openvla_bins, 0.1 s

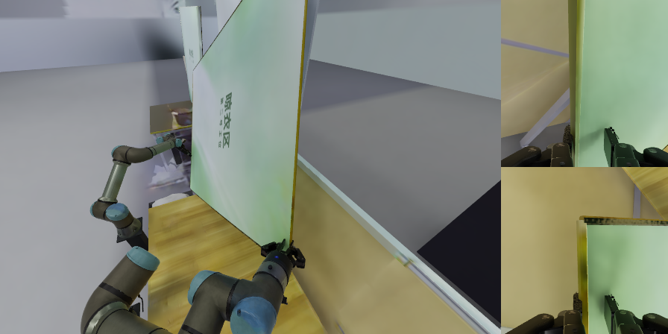R 126 260 603, 41 -8 91, -91 -9 40, 23. L -585 -112 1764, 78 62 -4, -8 4 -100, 31. Camera 1195, 0 -78 -62

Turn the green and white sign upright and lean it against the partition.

127 129 129 128 128 128 0 127 130 129 128 128 128 1
